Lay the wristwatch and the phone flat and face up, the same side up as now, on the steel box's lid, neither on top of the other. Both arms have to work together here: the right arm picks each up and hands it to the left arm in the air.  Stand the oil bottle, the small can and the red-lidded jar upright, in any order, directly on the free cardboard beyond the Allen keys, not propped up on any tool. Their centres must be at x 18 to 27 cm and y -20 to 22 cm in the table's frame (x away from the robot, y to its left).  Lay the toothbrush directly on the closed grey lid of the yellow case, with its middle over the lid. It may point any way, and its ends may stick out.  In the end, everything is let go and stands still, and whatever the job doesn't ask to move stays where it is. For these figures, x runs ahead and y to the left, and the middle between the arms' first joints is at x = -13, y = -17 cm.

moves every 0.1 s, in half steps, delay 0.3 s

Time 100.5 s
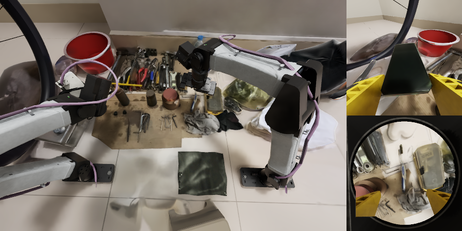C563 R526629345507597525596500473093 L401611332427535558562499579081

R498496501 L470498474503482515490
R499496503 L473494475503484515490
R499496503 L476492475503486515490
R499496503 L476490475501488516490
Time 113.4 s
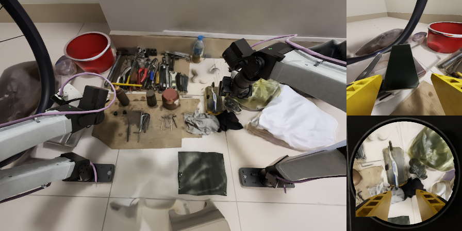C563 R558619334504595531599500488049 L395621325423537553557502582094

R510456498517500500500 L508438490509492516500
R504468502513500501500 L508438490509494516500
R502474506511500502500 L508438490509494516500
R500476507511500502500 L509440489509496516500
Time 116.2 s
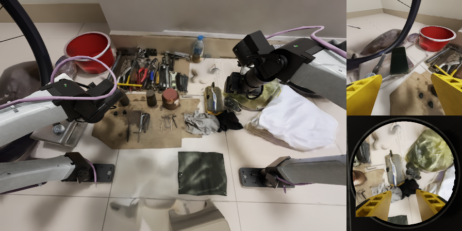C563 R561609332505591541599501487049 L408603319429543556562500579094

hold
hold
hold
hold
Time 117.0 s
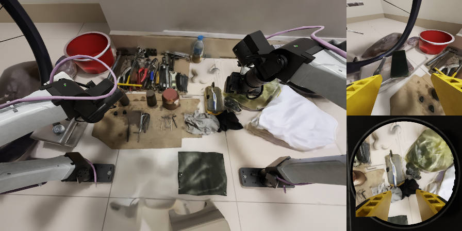C563 R561609332505591541599501487049 L408601320427538557562501579094

hold
hold
hold
hold
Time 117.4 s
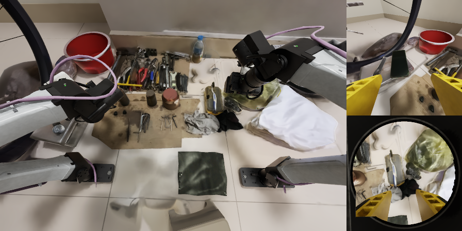C563 R561609332505591541599501487049 L408601320427538557562501579094

hold
hold
hold
hold
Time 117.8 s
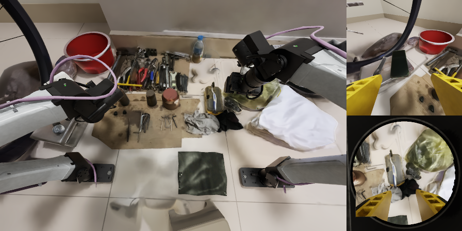C563 R561609332505591541599501487049 L408601320427538557562501579094

done
